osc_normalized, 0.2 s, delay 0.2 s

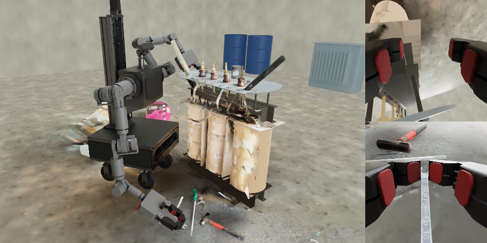R 476 -444 21, 88 3 -47, 3 -100 -1, 3. L 298 464 706, 55 0 -84, 51 79 33, 106. Camera 945 -1737 1199, -32 88 -34, 94 34 0

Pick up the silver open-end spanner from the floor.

[-0.003, 0.000, 0.033, 0.000, 0.000, 0.000, 0.98, 0.000, 0.000, 0.000, 0.000, 0.000, 0.000, -1.00]
